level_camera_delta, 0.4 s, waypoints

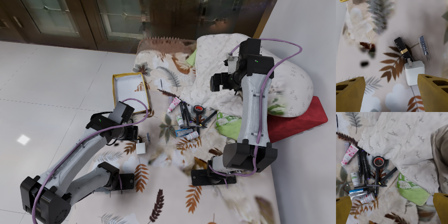R 241 550 476, -2 88 47, 100 0 4, 94. L -184 726 352, 1 92 38, 100 1 -4, 61. Camera 868, 0 84 54, 100 0 0

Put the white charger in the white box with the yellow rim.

L551560474508489500499
